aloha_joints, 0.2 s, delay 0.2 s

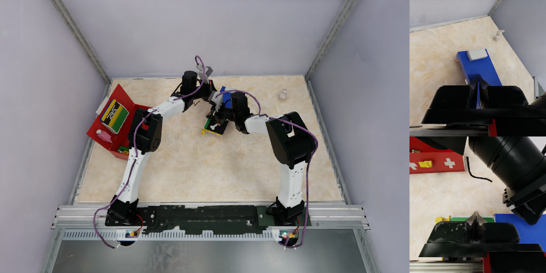R joints 23 117 66 27 -39 -19, 440 -9 74, 39 86 -32, 91 -41 3, 0. L joints -26 146 116 9 34 -21, 556 -71 84, 47 -83 -30, -64 -55 53, 0. Camera -107 -19 862, 48 3 -88, 0 -100 -3
[-0.445, 2.542, 2.017, 0.155, 0.587, -0.361, 0.00, 0.405, 2.043, 1.145, 0.473, -0.685, -0.336, 0.00]

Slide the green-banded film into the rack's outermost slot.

[-0.441, 2.553, 2.005, 0.114, 0.570, -0.357, 0.00, 0.357, 1.980, 1.025, 0.436, -0.714, -0.365, 0.00]
